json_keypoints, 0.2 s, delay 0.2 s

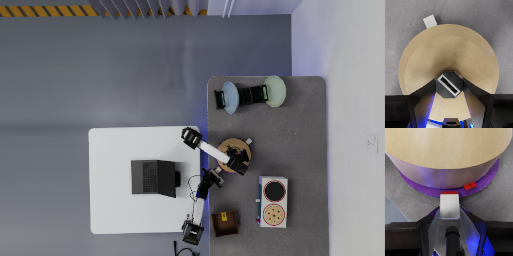R 190 55 32, 53 46 -71, 67 -74 1, 28. L 290 153 137, 21 11 -97, 33 -94 -4, 40. Camera 63 333 2005, -1 0 -100, 100 -2 -1
{"right": {"points": [126.4, -0.4, 117.0, 173.7, 73.3, 31.5, 205.8, 37.4, 31.9]}, "left": {"points": [265.2, 139.8, 253.4, 300.4, 125.1, 135.7, 280.3, 181.7, 137.9]}}

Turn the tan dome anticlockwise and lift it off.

{"right": {"points": [126.6, -0.3, 117.1, 183.1, 62.8, 31.6, 196.5, 47.9, 31.8]}, "left": {"points": [267.3, 136.9, 302.5, 297.1, 138.1, 185.8, 290.2, 156.9, 186.0]}}
